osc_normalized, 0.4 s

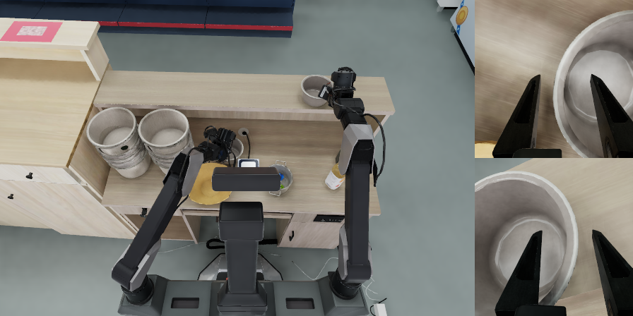R 635 -367 322, 82 -14 -56, -31 -92 -23, 41. L 543 92 57, 57 10 -82, 28 -95 9, 41. Camera -154 16 1130, 52 -1 -85, -2 -100 0

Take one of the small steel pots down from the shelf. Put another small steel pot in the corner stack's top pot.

[0.007, 0.005, 0.017, -0.004, 0.003, -0.002, 1.00, 0.004, -0.004, -0.001, -0.001, -0.001, 0.006, 1.00]
